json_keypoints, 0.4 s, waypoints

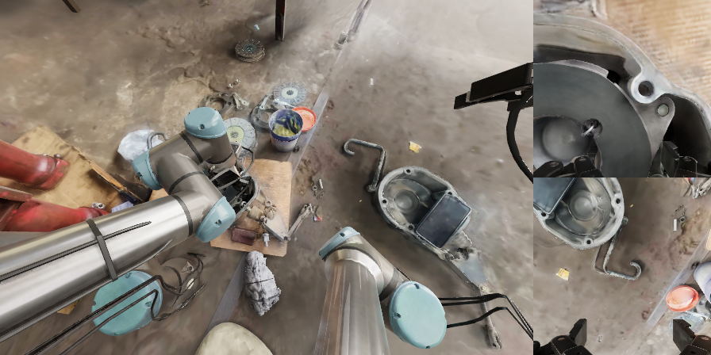R 369 -373 409, 46 -1 -89, 3 100 1, 88. L 294 128 70, -19 -5 -98, -25 -96 10, 64. Camera 117 3 647, 38 3 -92, 3 -100 -2
{"right": {"points": [313.1, -372.0, 515.8, 367.3, -426.5, 409.1, 370.0, -319.0, 409.8]}, "left": {"points": [317.0, 134.7, 187.3, 283.5, 87.8, 73.9, 304.7, 168.9, 65.5]}}

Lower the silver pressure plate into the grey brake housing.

{"left": {"points": [315.0, 132.2, 183.7, 287.4, 108.1, 67.4, 298.5, 150.2, 64.2]}}
